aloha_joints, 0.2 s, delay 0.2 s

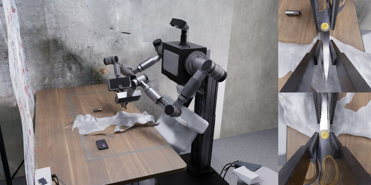R joints 153 -89 -112 -72 48 120 -52, 405 -108 110, -3 34 -94, 100 4 -2, 21. L joints -125 -96 147 -92 -44 74 21, 404 -68 99, 3 -68 -74, -100 -4 0, 16. Camera 909 1611 836, -32 -88 -34, -94 35 0
[-2.190, -1.684, 2.571, -1.598, -0.767, 1.298, 0.359, 0.18, 2.667, -1.557, -1.960, -1.263, 0.841, 2.098, -0.912, 0.23]

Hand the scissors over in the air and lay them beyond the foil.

[-2.189, -1.684, 2.571, -1.598, -0.767, 1.298, 0.359, 0.00, 2.684, -1.555, -1.947, -1.269, 0.848, 2.123, -0.904, 0.65]
